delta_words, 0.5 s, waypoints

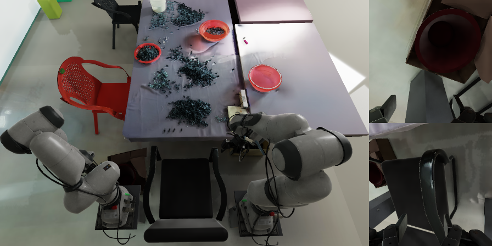R 240 1184 442, -45 87 -22, 89 42 -14, 59. L -579 1385 337, 30 93 -23, 76 -9 64, 86. Camera 1756, -1 88 48, 100 1 0

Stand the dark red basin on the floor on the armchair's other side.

R left 111 up 103 away 17 tipnear 1 ccw 9 tipright 8 close 6 L right 2 down 128 near 53 tipaway 3 ccw 17 tipright 8 close 36
